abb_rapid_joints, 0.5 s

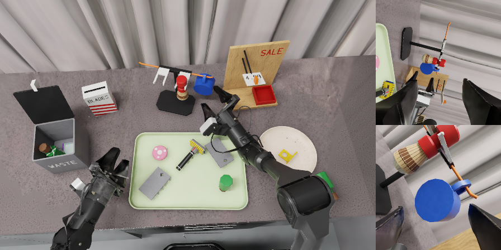R joints 20 110 -57 -13 -53 -49, 496 -84 113, 87 49 5, 22 -47 85, 79. L joints -25 42 -25 -34 -8 -69, 266 178 185, 92 -37 -13, 19 15 97, 56. Camera 17 -8 848, 46 0 -89, -3 -100 -2
T_ROB_R: MoveAbsJ [20.2,109.5,-57.3,-13.2,-52.5,-49.5], vmax, fine, tool0;
T_ROB_R: g_MoveTo 79.2;
T_ROB_L: MoveAbsJ [-25.1,41.6,-24.7,-34.5,-7.9,-68.9], vmax, fine, tool0;
T_ROB_L: g_MoveTo 56.3;

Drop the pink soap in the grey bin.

T_ROB_R: MoveAbsJ [19.6,109.1,-56.1,-13.8,-54.0,-50.2], vmax, fine, tool0;
T_ROB_R: g_MoveTo 80.4;
T_ROB_L: MoveAbsJ [-21.6,51.5,-36.1,-19.4,13.6,-66.3], vmax, fine, tool0;
T_ROB_L: g_MoveTo 75.2;
